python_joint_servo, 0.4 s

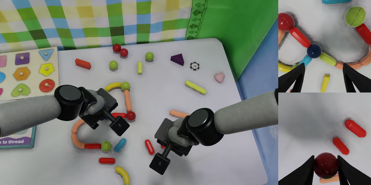R joints -87 43 -116 -126 -11 26 -44, 239 -83 81, 1 -1 -100, 62 78 0, 34. L joints -73 53 -95 -114 -21 12 -55, 352 127 94, 8 -1 -100, -68 73 -6, 57. Camera 43 40 830, 46 -5 -89, -11 -99 0
right.servo_j([-1.513, 0.743, -2.021, -2.192, -0.186, 0.460, -0.768])
right.gripper.move(0.034)
left.servo_j([-1.273, 0.923, -1.651, -1.998, -0.369, 0.210, -0.951])
left.gripper.move(0.057)

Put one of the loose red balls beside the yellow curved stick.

right.servo_j([-1.425, 0.558, -1.956, -2.253, -0.128, 0.696, -0.788])
right.gripper.move(0.028)
left.servo_j([-1.215, 0.818, -1.514, -1.794, -0.322, 0.148, -0.995])
left.gripper.move(0.058)
